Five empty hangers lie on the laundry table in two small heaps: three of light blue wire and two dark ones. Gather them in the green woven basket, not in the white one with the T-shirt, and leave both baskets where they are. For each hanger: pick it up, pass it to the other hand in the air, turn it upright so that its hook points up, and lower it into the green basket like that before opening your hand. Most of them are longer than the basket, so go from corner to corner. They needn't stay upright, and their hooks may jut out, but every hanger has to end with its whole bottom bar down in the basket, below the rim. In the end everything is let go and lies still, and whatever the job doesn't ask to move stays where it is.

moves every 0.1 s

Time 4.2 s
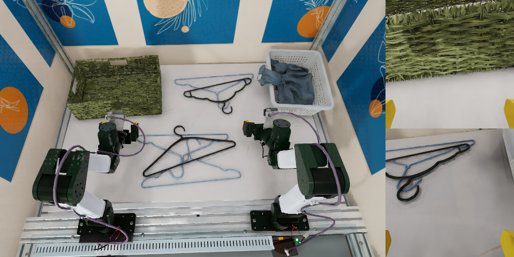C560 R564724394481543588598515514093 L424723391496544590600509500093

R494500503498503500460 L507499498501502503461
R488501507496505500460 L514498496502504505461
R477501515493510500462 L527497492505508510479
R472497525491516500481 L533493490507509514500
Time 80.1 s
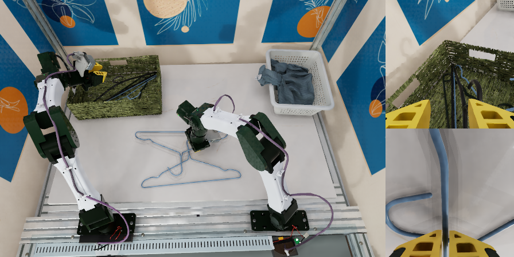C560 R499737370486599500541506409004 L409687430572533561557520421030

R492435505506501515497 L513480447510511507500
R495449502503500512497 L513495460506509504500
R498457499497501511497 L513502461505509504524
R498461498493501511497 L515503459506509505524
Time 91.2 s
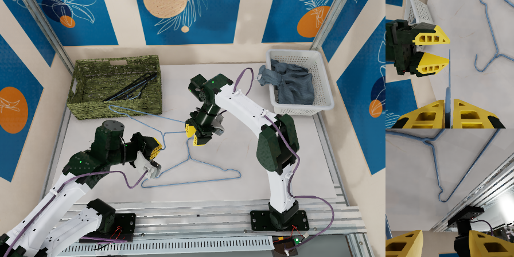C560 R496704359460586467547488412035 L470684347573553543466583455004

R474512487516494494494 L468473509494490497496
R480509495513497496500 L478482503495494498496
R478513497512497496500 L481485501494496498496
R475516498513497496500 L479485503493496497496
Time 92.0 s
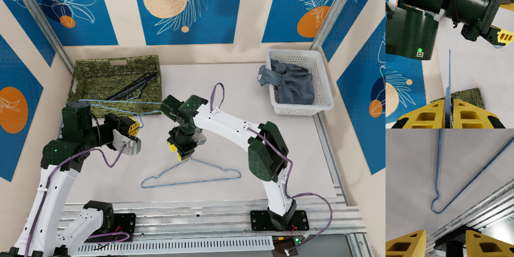C560 R482712350472594479560500420032 L455667357567549555484583446004

R466535500512496493500 L478476512492494493496
R470526500510497496500 L486481506495497494496
R469521501511497497500 L489484506493498493496
R469519503512497497500 L488485509491498491496
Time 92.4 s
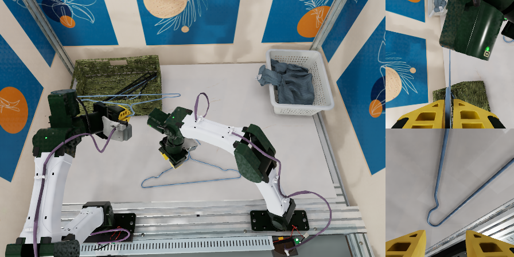C560 R476721347480597484566502425032 L449661363566547558493581442004

R465524502513496496500 L483475516491496489496
R471522499510497497500 L489482510493497491496
R476520498509498497500 L491486511490497489496
R479516502510499498500 L490487514488497487496
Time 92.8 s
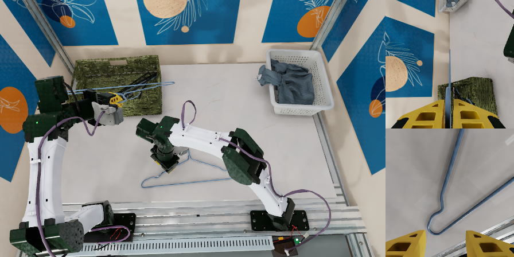C560 R470726344484598489570503429032 L444654369566544560501580440004

R475516503510498498500 L485482524487495485496
R478514502508499499500 L490488515489497488496
R482512501507500499500 L492493515488497488496
R487510502506501499500 L491494519487496487496
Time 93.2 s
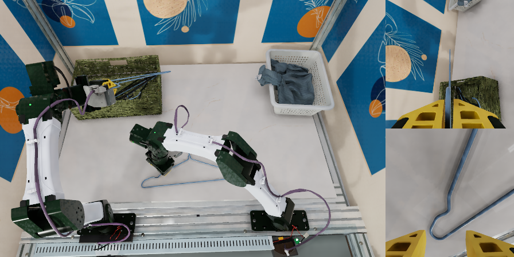C560 R466729344486599494573506432032 L439649378568542561512575435004

R486509503506501499500 L487492529485495485496
R486509503505501499500 L490497521487496488496
R488508503505501500500 L490501521486496488496
R491507502504501500500 L490503522486495488496
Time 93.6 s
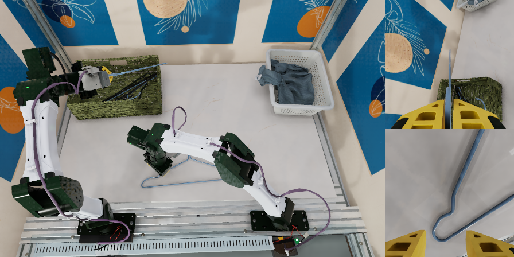C560 R464730344487599496574507433032 L435647390568540561524567429004

R493506503504502500500 L487502531485494487496
R493506502503502500500 L490506522487495490496
R493506502503502500500 L489509523487495491496
R493506501 L488510525487494491496
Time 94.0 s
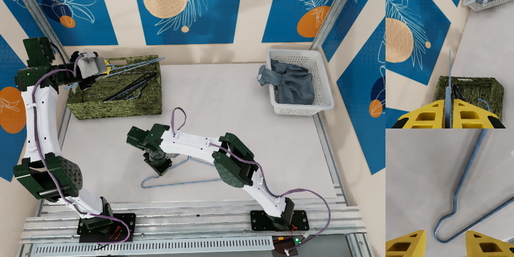C560 R463731344487599498573508432032 L431648400568541561532558425004

R494505502 L484510533487493491496
R496501502 L487513523488494492496
R497498502 L486516524487494493496
R499498502 L484516526487493493496
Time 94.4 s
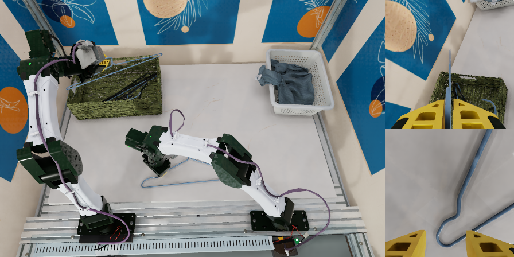C560 R462732344487599499572509432032 L428651410568541561540549423004

R499498501 L481517534487492493496
L484519523487493494496
L484524522486492495496
L485522520486491496496
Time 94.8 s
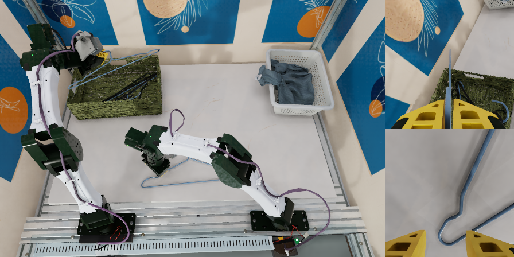C560 R462732345487599500572509432032 L424654419567542562546542422004

L483521522487491497496
L484524520486492497496
L487523512487493498496
L488522508488494498496
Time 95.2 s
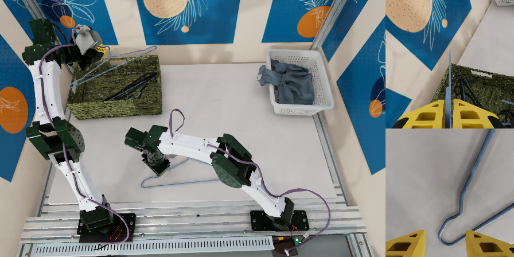C560 R462732345487599500572509432032 L421657426565543563550538422004

L489520506489494498496
L489518507490494498496
L489519507490494498496
L489519506490495498496
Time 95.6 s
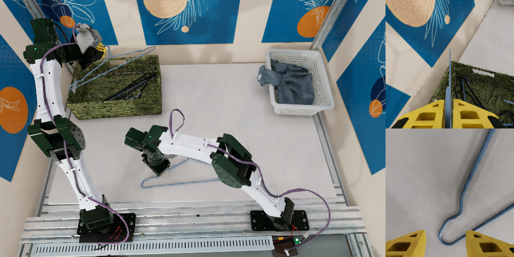C560 R462732345487599500572509432032 L420658429564544563552535422004

L489519506490495499496
L489518505490495499496
L489519504490495499496
L491519502490496499496
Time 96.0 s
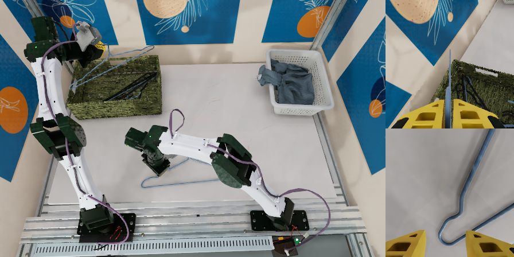C560 R462732345487599500572509432032 L419659431563545563554533423004

L491518500491496499496
L492517498491497499496
L492516497491497499496
L493516497492497499496
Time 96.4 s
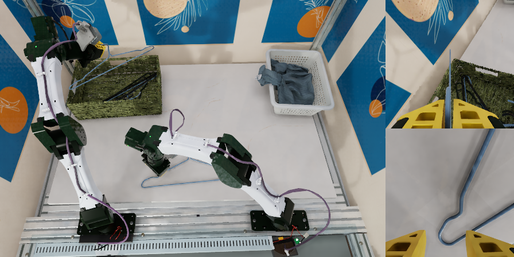C560 R462732345487599500572509432032 L419659432563546563555532423004

L493516498492497499496
L494516498493497499496
L496514499494498499496
L498511499496499500496
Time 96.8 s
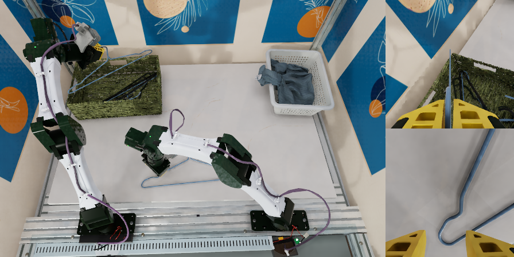C560 R462732345487599500572509432032 L417662431561548562557528423004

L500506499
L501503500
hold
hold
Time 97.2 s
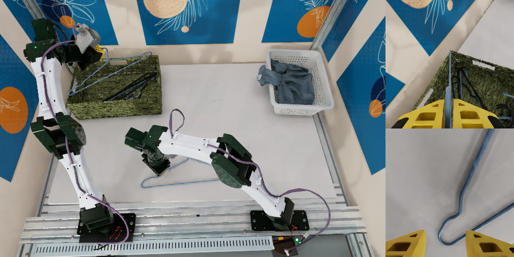C560 R462732345487599499572509432032 L417663431561550562557527422004

hold
R501507496499500498500 L504495501502500501496
R502513493498500497500 L507490501504498503496
R503521494497500495500 L503496502503499500496
R505526495497499494500 L499496502504501498496
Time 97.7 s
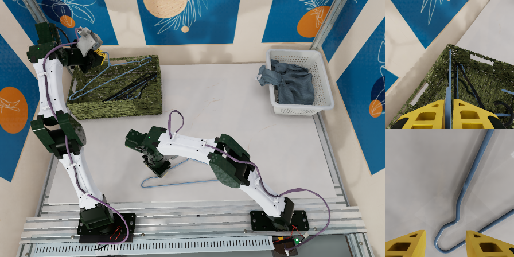C560 R463736344490599498573506432032 L416669432560553560559522422004

R505525494497499494500 L498496504505502497496
R504521494498500495500 L498505508504502496496
R503512495498500497500 L499507507503502496496
R502511495499500497500 L498512508502502496496
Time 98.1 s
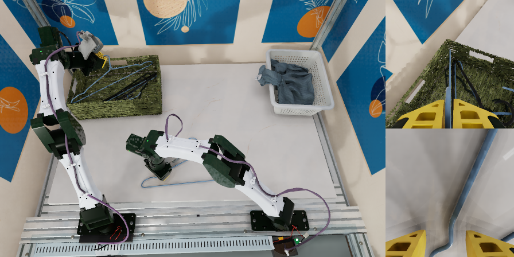C560 R464742343495600496573501432032 L415674432561553559559519422004

R503512495498500497500 L498513509503502495496
R503513495498499497500 L497519510502502494496
R503512495498499497500 L497521510501502494496
R503513495498500497500 L497514510502502495496
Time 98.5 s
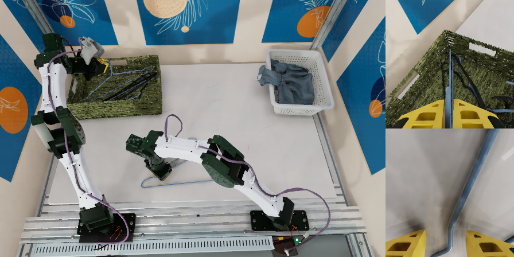C560 R464743343496600495573500432032 L414683434562554557560514421004

R503513495499500497500 L499509509503503496496
R503513495499500497500 L500505507504503496496
R503513495 L501504506504503496496
R503513495499499497500 L501503506504503496496
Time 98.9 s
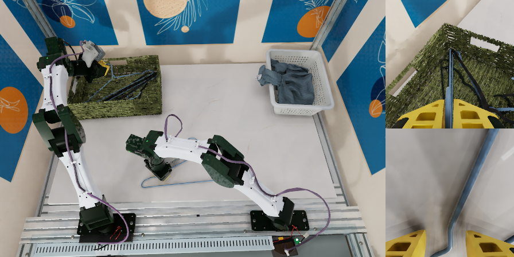C560 R464743343496600495573499432032 L413688435563554556560511421004

R503513495499500497500 L501502506503502496496
R503513495 L502501505503502496496
R503513495 L502501504503502497496
R503513495 L502501503503503497496
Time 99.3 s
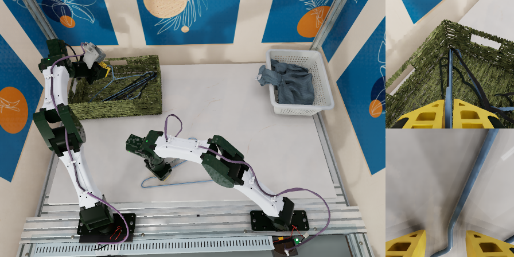C560 R464743343496600495573499432032 L413691436563555555561510421004

R503513495 L502498503503503497496
R503513495 L503497503503503497496
R503513495 L503493502504502497496
R503513495 L503490501504502498496
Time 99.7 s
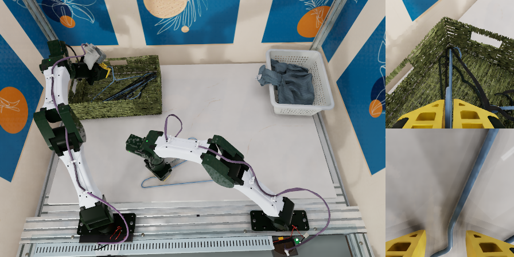C560 R464743343496600495573499432032 L413693436563555555561509421004

R503513495 L504490501504502498496
R503513495 L504489501504502498496
R503513495 L503489501504502498496
R503513495 L503490501504502498496
R503513495 L503489501504502498496
R503513495 L504489501504502498496
R503513495 L503490501504502498496
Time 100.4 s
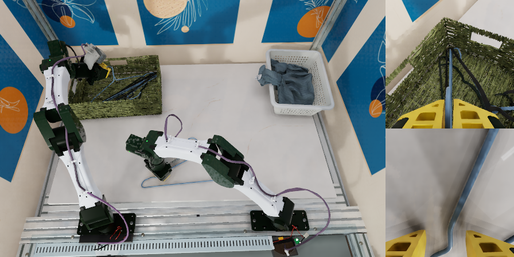C560 R464743343496600495573499432032 L413692436564554555560509421004

R503513495 L503490501503502498496
R503513495 L502492500503502498496
R503513495 L501493500
R503513495 L500494501
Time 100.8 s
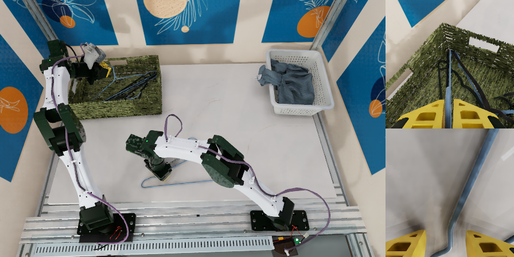C560 R464743343496600495573499432032 L414691436566552555559509420004

R503513495 L499495501
R503513495 L499496501
R503513495 L499496501
R503513495 L499497501
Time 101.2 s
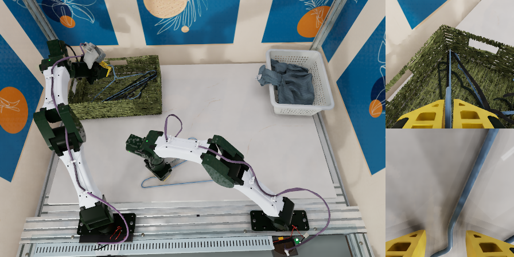C560 R464743343496600495573499432032 L414690436566551555559510420004

R503513495 L499498500
R503513495
R503513495
R503513495
R503513495499499498469 L500500500499499501526
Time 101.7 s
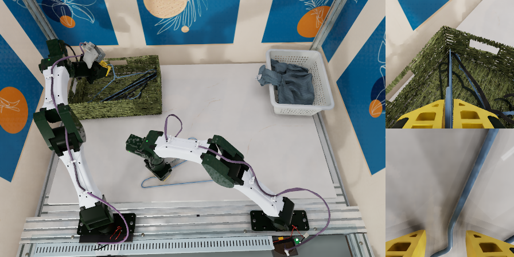C560 R464743344496600495573500431022 L414690436566551555559510420007

R503513495499499498469 L500501500499499501526
R505513494498499497488 L500500500500499501519
R506513494498500496500
R506513494498499496500
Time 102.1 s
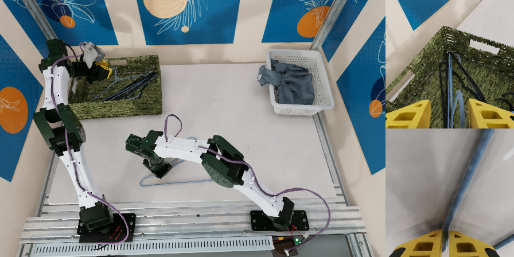C560 R464743344495600496573500431004 L414690436566551555559510420029

R506513494498499497500
R506513494498499497497
R506513494498500496497
R504503495499500499497
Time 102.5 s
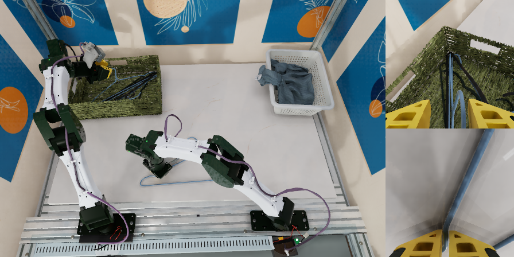C560 R464743344495600496573500431004 L414690437566551555559511420029

R501492496500500501497
R499478497501500504497 L495493495
R497464499503500508497 L491486491
R495456499504500510497 L489483489
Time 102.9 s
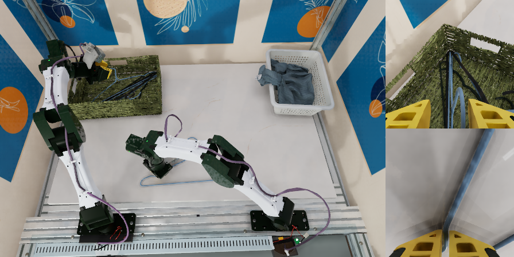C560 R464743343496600496573500431004 L413690436565552556560510421029

R494441500505500513497 L488478485499500499500
R489429502507500517497 L490473483499501499500
R489422502507500518497 L493471480498502498500
R492436501506500515497 L497478482498503498500
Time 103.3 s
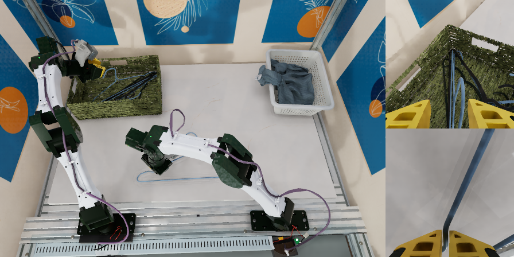C560 R463730344486599500572510432004 L408684433564552557561510422029

R492439502507499514497 L506485482495503495500
R492439503507499514497 L513490482493503493500
R490431504509499515497 L519489482491503491500
R491434504509499515497 L517487485494503492500
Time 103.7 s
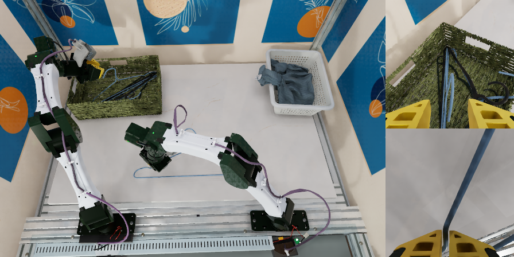C560 R461723345481598502572515432004 L408684430564554554562505421029

R484432512514498514497 L521483484493502491524
R480436520520497512497 L527481483492502490524
R479442523521496510497 L528482484492502490513
R478455527523495508497 L533483482490503488500
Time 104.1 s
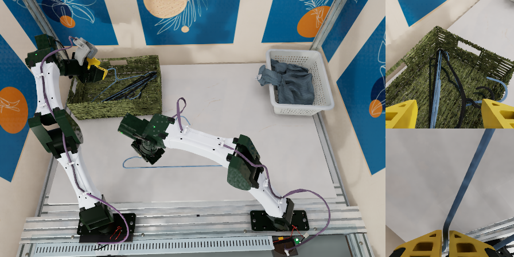C560 R454706349468594515570534437004 L413680427566555551562498422053

R478469531524495506497 L534486481487503486500
R483481527520496503497 L528490483488502488500
R478481530523496506497 L530489482487502487500
R469473535526495511497 L531485480487502487500
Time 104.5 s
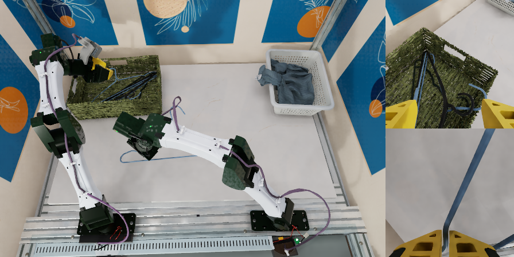C560 R451706356468591527573542445004 L419679425570555546562485423053

R470469531524496512497 L528485482489502488500
R465469534526495513497 L530485481489502488500
R462468537527495514497 L531485480488501487500
R466467532524496514497 L527488482489502488500
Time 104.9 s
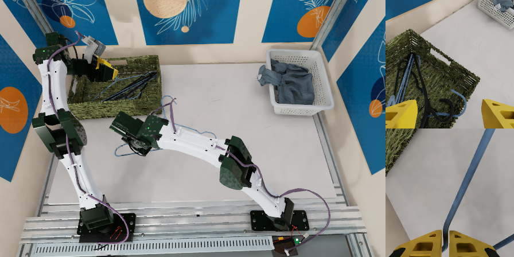C560 R444706363462584539573553457004 L425676421573553542561475425053

R467463532524497515497 L527489482488502488500
R469459531524497515497 L526490484488502488500
R470460531524497514497 L525490483488502488500
R475465527520498512497 L522490484490502489500
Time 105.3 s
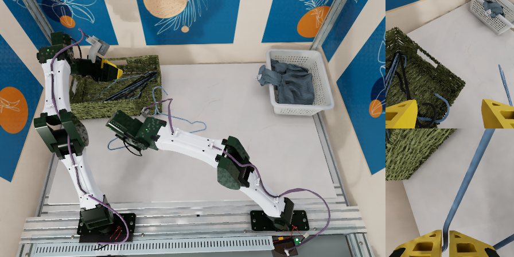C560 R437703368455575549571563468004 L430675419576552538560466427053

R478467525518499511497 L522490484491502490500
R481465523517500511497 L521491485491502490500
R482460523517500512497 L521491486491502490500
R483457522516500512497 L520492487492502491500
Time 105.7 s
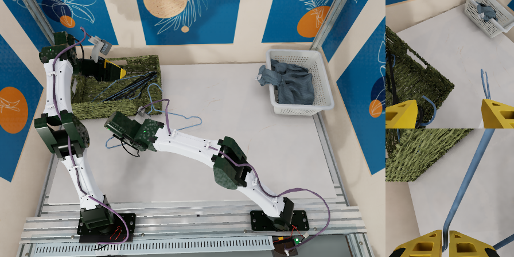C560 R434704371453571553571566475004 L433673417578551536558459430053

R484456521515500512497 L518492487492502491500
R486459519514501511497 L515493488493502492500
R487461519513501511497 L515492489494502492500
R488462519513501511497 L516492488493502492500
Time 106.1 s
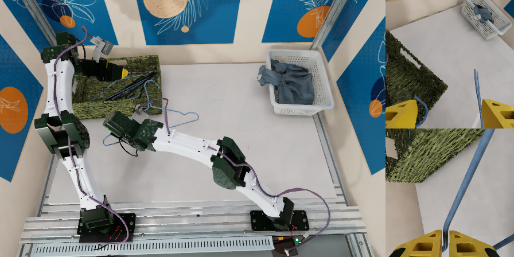C560 R432702373451567555570568479004 L435673415579550534558455432053

R488462519513501511497 L516493489494503492500
R490462517512502511497 L514493490495503493500
R491463515511502510497 L512494491496503494500
R492463514510502510497 L510494491496503494500
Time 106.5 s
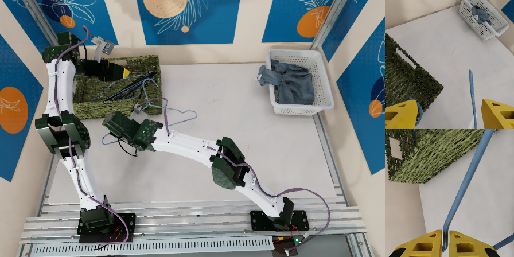C560 R431702374450566557569569481004 L437672415580550533557453433053

R493464514509502510497 L510494491497503494500
R493464514509502510497 L510494491497503494500
R493466512508502510497 L509495493497502495500
R494471509507501508497 L506496495498501497500
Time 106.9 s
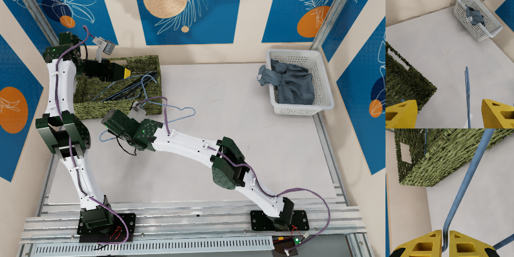C560 R430699375448562559567572484004 L438671414582547531554450433053

R497478507505501506497 L503498497
R499483504503501505497
R500487503501500503497
R501490501 L499502500
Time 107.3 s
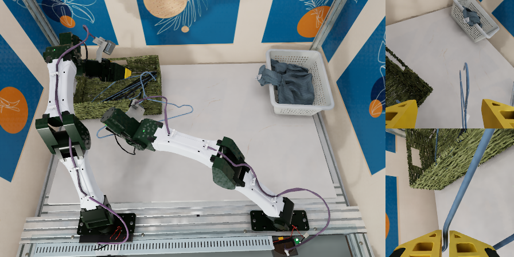C560 R428695377446557562564576486004 L439671413583546530553448433053

R502492500 L499502501
R502494499
R502495499
R502496498
R502496498
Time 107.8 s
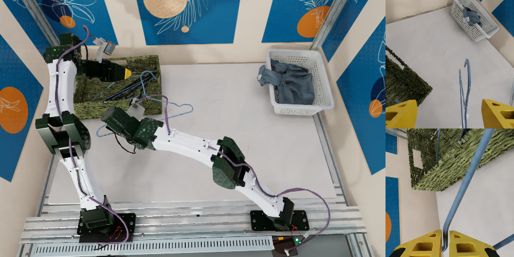C560 R428694377446556563563576486004 L439671413583546530553448433053

R501496498
R501497498
R501501498
R500503498
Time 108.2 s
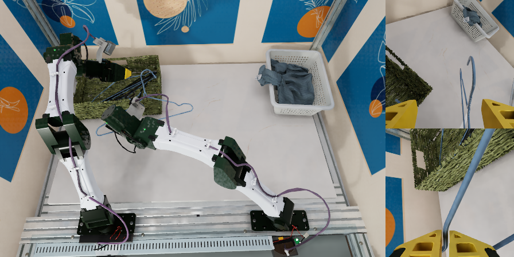C560 R428692377445555563563577487004 L439671413583546530553448433053

R501504498
R501503499
R501504499
R501504499
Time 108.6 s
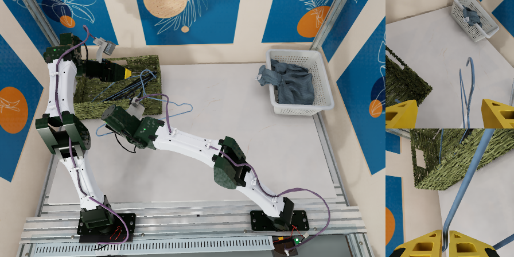C560 R428693377445556562563577487004 L439671413583546530553448433053

R501503499
R501503500
R501502500
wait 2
L509496496501501501500
L518492491501501502500
